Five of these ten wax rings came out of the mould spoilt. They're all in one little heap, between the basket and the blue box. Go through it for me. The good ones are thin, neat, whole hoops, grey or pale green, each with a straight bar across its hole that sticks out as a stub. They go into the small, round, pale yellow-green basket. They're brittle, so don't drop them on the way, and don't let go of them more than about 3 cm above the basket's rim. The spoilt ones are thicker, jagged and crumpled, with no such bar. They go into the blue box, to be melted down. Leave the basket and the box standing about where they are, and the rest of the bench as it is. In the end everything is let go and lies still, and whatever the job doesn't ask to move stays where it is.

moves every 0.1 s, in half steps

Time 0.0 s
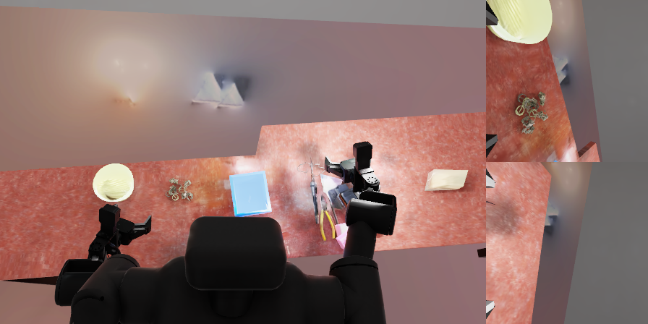C569 R585781368482557581597498523106e570749243 L422785320526559576595498469107e419722198

L507504504493498502493
L513510506486494504493
L529510516478492504482e469520531
L538514521471490506485e469538553
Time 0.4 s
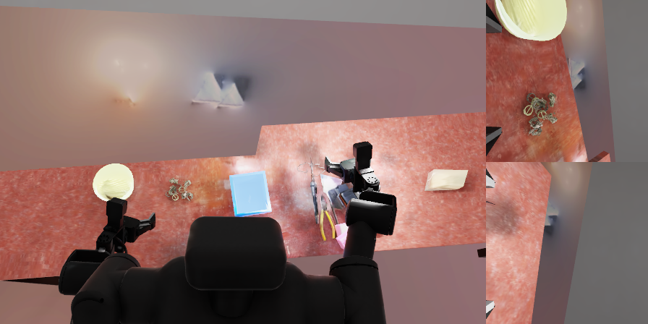C569 R585781368482557581597498523106e570749243 L423788320520569570597497475097e416724201

L549512526466490507473
L554516530461486508480
L556512537462484506472
L553506543466484505481
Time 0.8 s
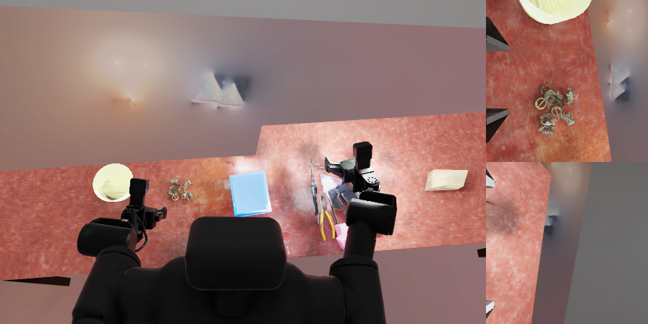C569 R585781368482557581597498523106e570749243 L434794323509589545599497487061e421742224

L539498535485492502489e467526599
L516508518476492508487e455514597
L518512519469488507489e467516611
L519510520471490506487e482514603
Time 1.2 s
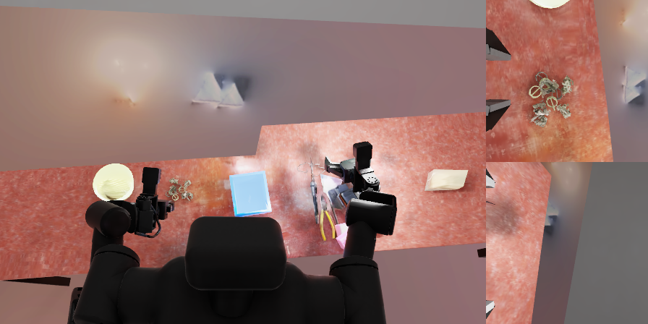C569 R585781368482557581597498523106e570749243 L439796326504594535600498493044e417746238

L518508519473490506492e485508591
L511504515483494504500e489504560
L503504508493498502500
hold
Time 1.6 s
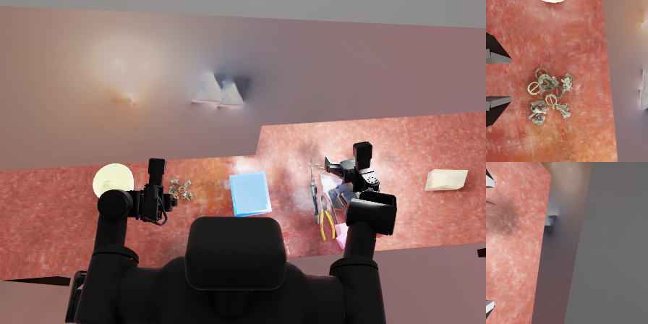C569 R585781368482557581597498523106e570749243 L441797328502597526600499496038e416747248

hold
hold
L513506506494498500500
L528514514489494501500
L536518517487494499500e487496542
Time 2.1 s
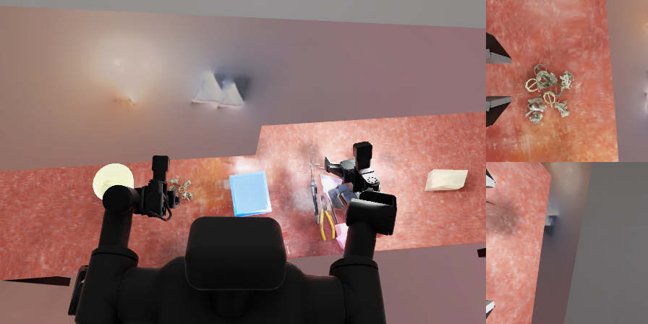C569 R585781368482557581597498523106e570749243 L445799329501598521600499500038e417747252

L538516515489494498500e478492539
L515510508494498503500
L507502501
hold
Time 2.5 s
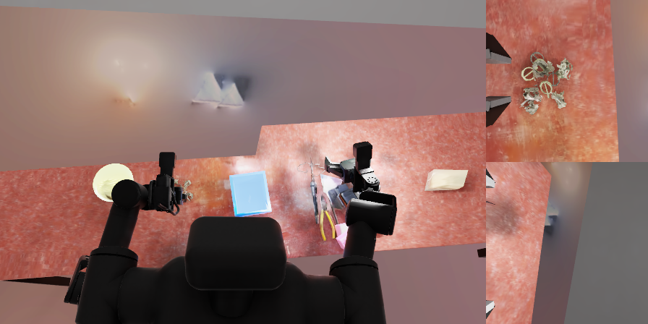C569 R585781368482557581597498523106e570749243 L448801331500599517600500501038e414746257

hold
hold
L505500510497510500500
L508500521494518500500
L513498542492532503500e464470597
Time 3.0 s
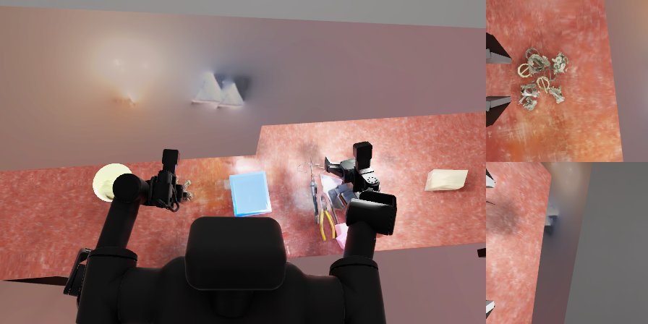C569 R585781368482557581597498523106e570749243 L450801333502599514600499492038e413744264

L521500554487544505500e465456628
L516498563488550508500
L522498563487550505500
L521508557489540503500
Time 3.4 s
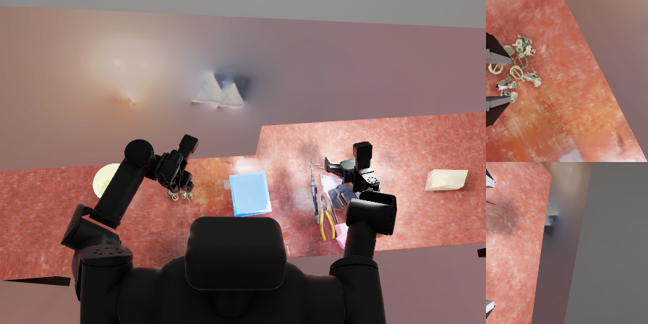C569 R585781368482557581597498523106e570749243 L454802343502600503591499459038e411736287

L515518549493534505500
L502528531496522504500
L498534517499510504500
L503522503e497484516
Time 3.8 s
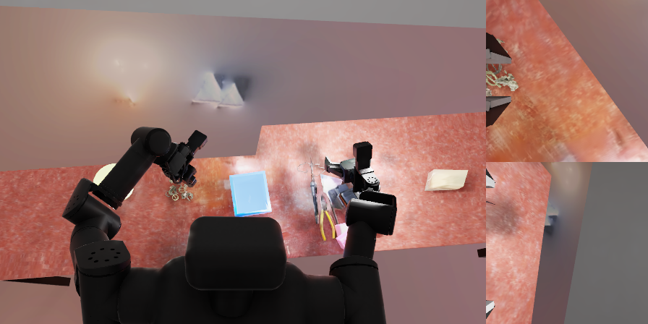C569 R585781368482557581597498523106e570749243 L455808349500600500585500448038e412729298

L506506500e493486510
L494500503
hold
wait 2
L500504500
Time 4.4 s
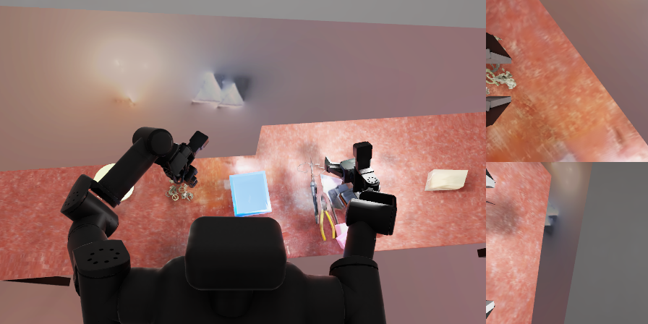C569 R585781368482557581597498523106e570749243 L456809349500600500585500447038e411727300

L501508501
L501510501
L503510500e489480515
L503510500e488476516
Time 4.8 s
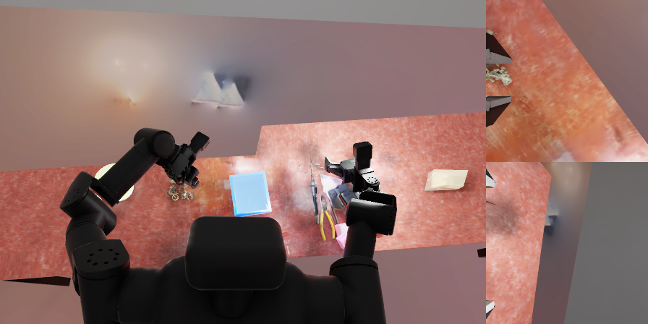C569 R585781368482557581597498523106e570749243 L457810349502600499585498447038e411726301

L490510502
L497510500
L500510500
L500510500e495484512
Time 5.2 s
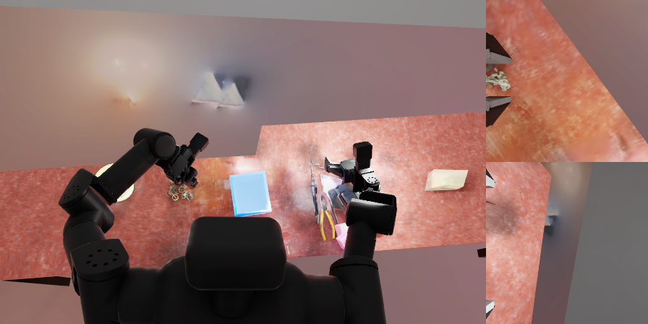C569 R585781368482557581597498523106e570749243 L456813349501600500585499447038e410724302

L503510500e495482514
L493510502
L497510500
L500506500
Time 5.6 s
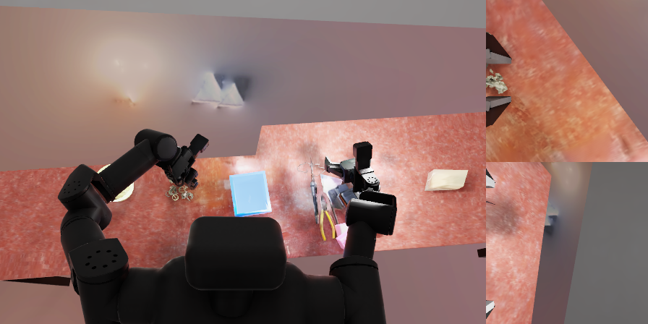C569 R585781368482557581597498523106e570749243 L455815349500600500585500447038e410722303

hold
hold
hold
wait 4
L500500500500500500492
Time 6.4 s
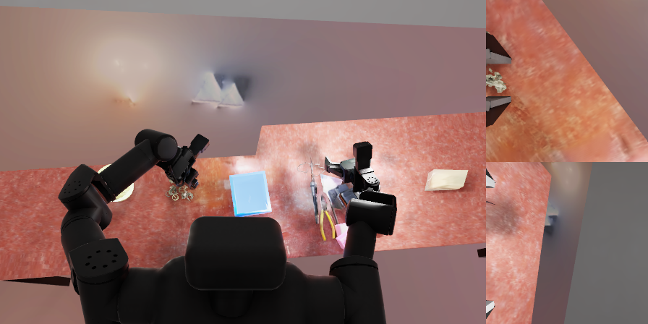C569 R585781368482557581597498523106e570749243 L456815349500600500585500447037e410722303

L500500500500500500492
L500500500500500500484
L500500500500500500484
L500500500500500500484
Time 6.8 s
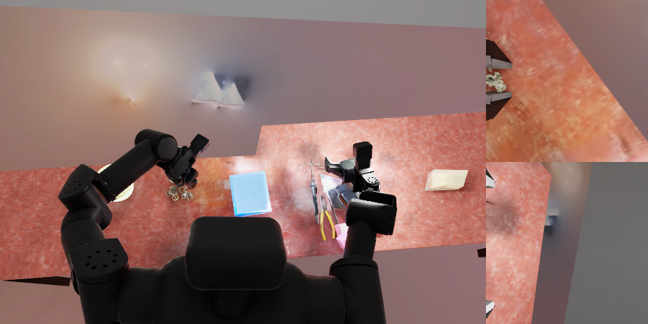C569 R585781368482557581597498523106e570749243 L456815349500600500585500447027e410722303

L500500500500500500492
L500500500500500500492
L500484500500500500492
L500470500
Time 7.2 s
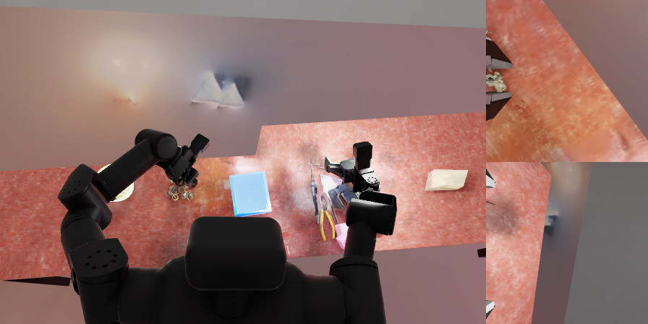C569 R585781368482557581597498523106e570749243 L456813349500600499585500447027e409722303

L499450499
L496434499503496500490
L494446486507484498490e452482481
L490466467508476497490e438490458
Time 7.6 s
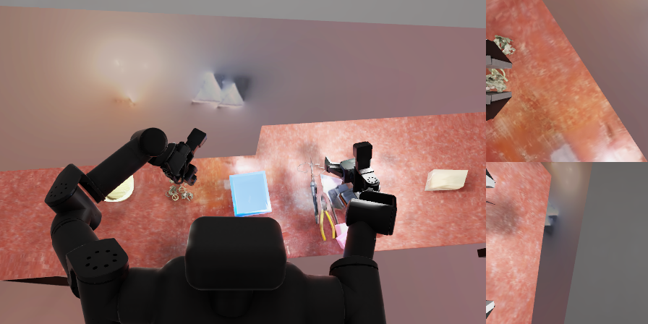C569 R585781368482557581597498523106e570749243 L456802347501600503589500454027e402720300

L483488441510466498490
L488494430514458494490
L488498427511460494490
L490498434510466495490
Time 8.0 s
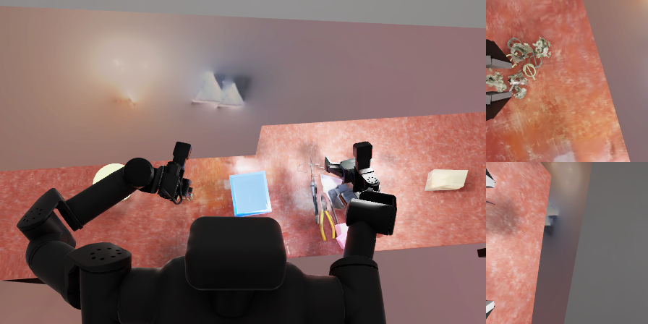C569 R585781368482557581597498523106e570749243 L454800337502599513598501479027e390721286

L493498451507476495490
L494500462504482498490
L495498482503490500490
L498500490
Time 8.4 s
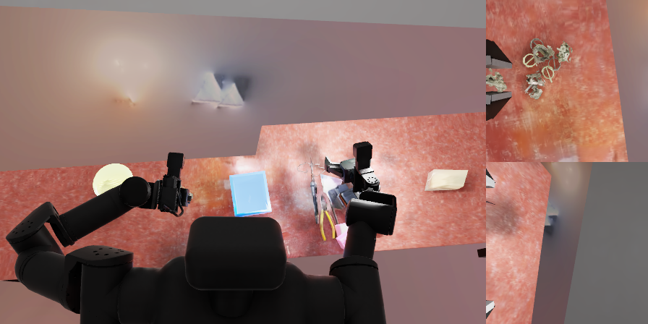C569 R585781368482557581597498523106e570749243 L453800330502599517600500493027e386720278

hold
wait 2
L514492502499498499490
L533484505498496496490
L567470515500494492490
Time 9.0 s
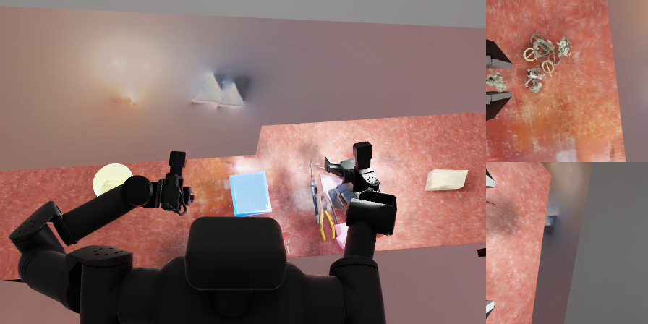C569 R585781368482557581597498523106e570749243 L457798330503599516600498495027e388722279

L587462520498492490490
L609458520496490486490
L614458520496486486490
L621472510496486486490
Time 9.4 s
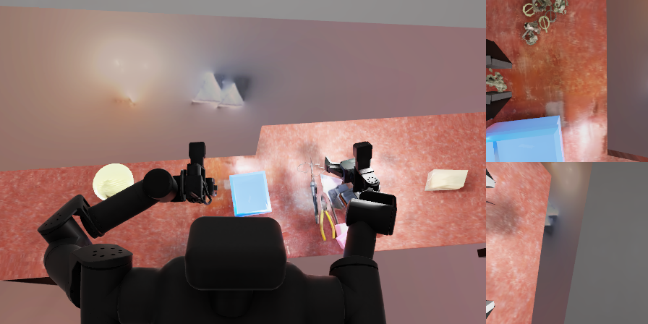C569 R585781368482557581597498523106e570749243 L478790334510599514599490505027e400730285

L623486498495486485490
L606496490494488486490e561524522
L590500487495490487490e548514522
L563500493498494493490
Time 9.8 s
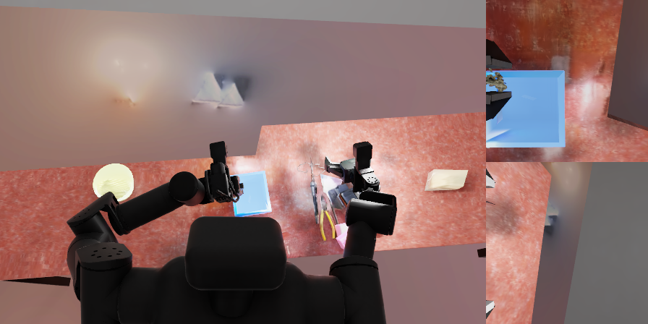C569 R585781368482557581597498523106e570749243 L499789333518598512597481514027e412736289

L548498492500496494490
L523500499
L508502497e502496510
Le498494509
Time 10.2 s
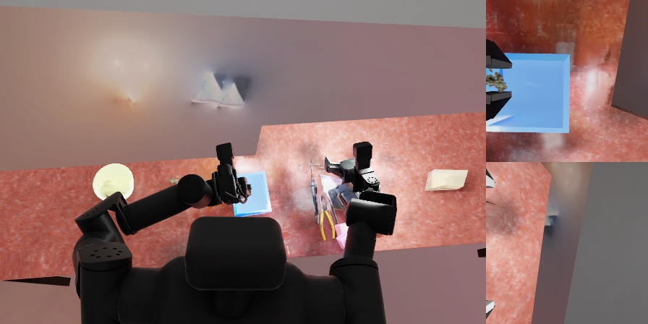C569 R585781368482557581597498523106e570749243 L503789332519597512596479516027e415737289

hold
hold
hold
L509498514
L518498527500504500490
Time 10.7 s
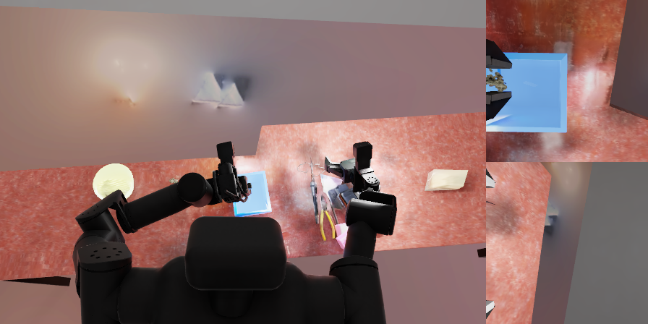C569 R585781368482557581597498523106e570749243 L504789334519597512597479515027e416736291

L531506547
L537514560500504500490e542478555
L529540548e536480544
L516560533
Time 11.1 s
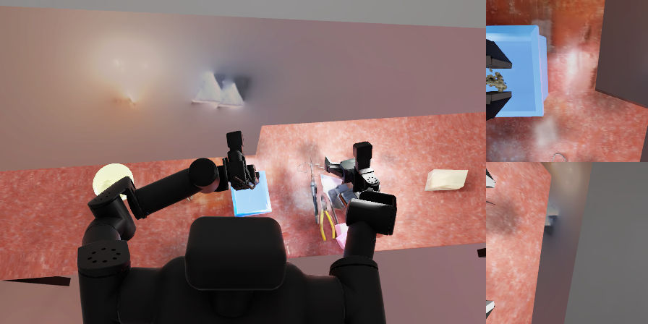C569 R585781368482557581597498523106e570749243 L510794344520597512597478513027e423734299

L505576510
L501574501
L498560496
L500546494
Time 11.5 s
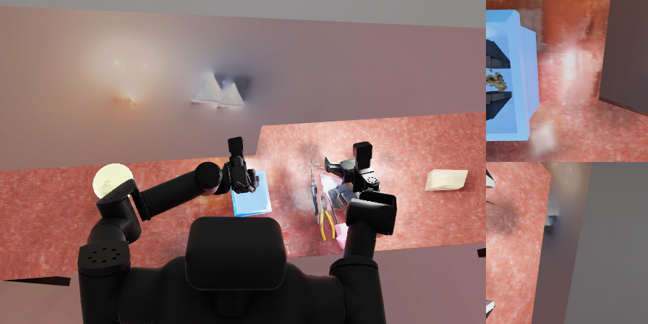C569 R585781368482557581597498523106e570749243 L510807345520597512597479513027e426735298

L503524497499502501519
L501510496499502501519
L501500499500500500514
hold
